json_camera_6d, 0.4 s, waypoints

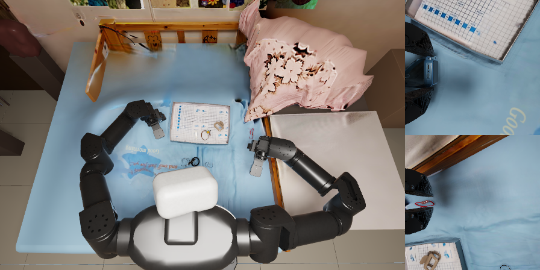R 264 67 1197, 3 7 100, -96 -27 5, 16. L -259 -76 1343, -1 14 99, -91 41 -6, 50. Camera 1320, 1 -40 -91
{"right": {"position": [0.264, 0.067, 1.197], "rotation": [-0.271, 0.961, -0.057, -0.962, -0.269, 0.046], "gripper": 0.016}, "left": {"position": [-0.259, -0.076, 1.343], "rotation": [0.410, 0.904, -0.122, -0.912, 0.405, -0.063], "gripper": 0.050}}

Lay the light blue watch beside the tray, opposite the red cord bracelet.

{"right": {"position": [0.264, 0.067, 1.197], "rotation": [-0.270, 0.961, -0.057, -0.962, -0.268, 0.046], "gripper": 0.017}, "left": {"position": [-0.260, -0.071, 1.351], "rotation": [0.410, 0.904, -0.123, -0.912, 0.404, -0.066], "gripper": 0.044}}
